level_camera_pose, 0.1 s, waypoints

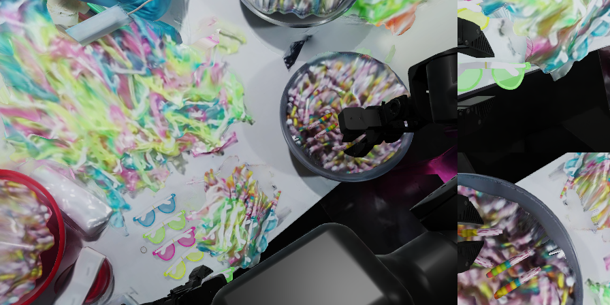R 305 979 191, -19 97 -13, -9 12 99, 23. L -43 1070 -158, 29 95 12, 37 0 -93, 55. Camera 1090, 0 98 17, 100 0 0
R576745298481597487491512599023 L489767210529595512537500407055

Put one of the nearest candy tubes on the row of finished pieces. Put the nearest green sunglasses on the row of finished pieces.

R576745298481597487491512599000 L489768210529595511538500407025
